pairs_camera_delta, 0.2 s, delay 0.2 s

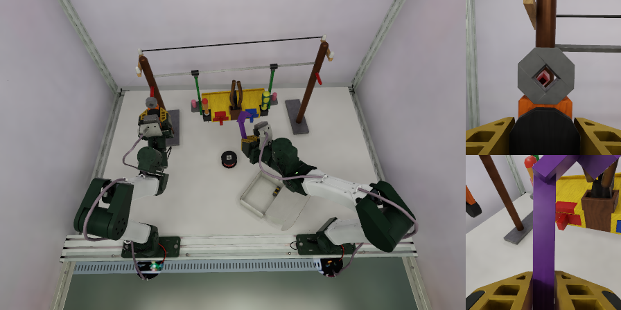R 44 -50 895, -66 -48 57, 75 -41 52, 13. L -262 -143 866, -13 -97 18, 99 -12 3, 42. Camera 950, -1 -50 -87

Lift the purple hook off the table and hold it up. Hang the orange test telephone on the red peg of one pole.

R: position x=+0 y=-3 z=-4 rotation rx=+0.7 ry=-0.3 rz=+0.1 grip=-13 | L: position x=-2 y=+1 z=+7 rotation rx=-1.1 ry=+0.4 rz=-0.3 grip=-42
